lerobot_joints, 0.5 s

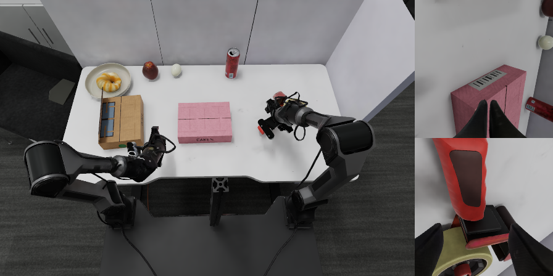R joints 15 93 -42 -38 18 -77, 344 -265 83, 48 -7 -88, 73 58 36, 57. L joints -64 75 -16 -91 -40 -46, 226 174 117, 75 -9 -66, 66 2 75, 0. Camera -187 14 934, 46 -1 -89, 0 -100 1
{"right_j1.pos": 14.5, "right_j2.pos": 93.5, "right_j3.pos": -41.9, "right_j4.pos": -37.7, "right_j5.pos": 17.6, "right_j6.pos": -77.4, "right_grip.pos": 57, "left_j1.pos": -64.2, "left_j2.pos": 75.0, "left_j3.pos": -15.6, "left_j4.pos": -90.9, "left_j5.pos": -40.5, "left_j6.pos": -46.3, "left_grip.pos": 0}

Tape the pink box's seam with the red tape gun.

{"right_j1.pos": 14.5, "right_j2.pos": 96.0, "right_j3.pos": -41.2, "right_j4.pos": -39.9, "right_j5.pos": 15.7, "right_j6.pos": -76.0, "right_grip.pos": 57, "left_j1.pos": -64.2, "left_j2.pos": 75.0, "left_j3.pos": -15.6, "left_j4.pos": -90.8, "left_j5.pos": -40.5, "left_j6.pos": -46.4, "left_grip.pos": 0}
